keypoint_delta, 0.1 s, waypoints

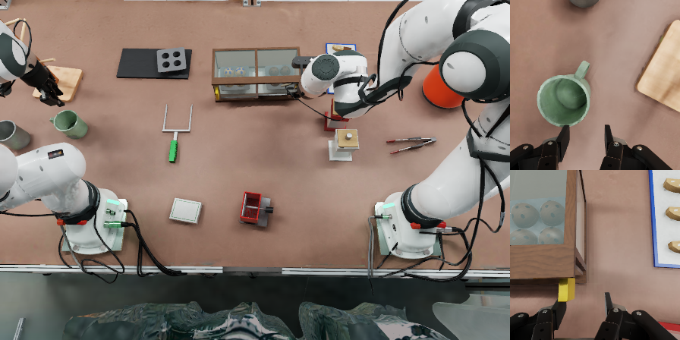R 174 965 666, -1 92 39, 100 0 2, 50. L -690 888 607, 0 100 0, -31 0 95, 45. Camera 1034, -1 93 36, 100 1 0

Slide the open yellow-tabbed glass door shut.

R500500500504500500495500500 L499502499501499497498500506
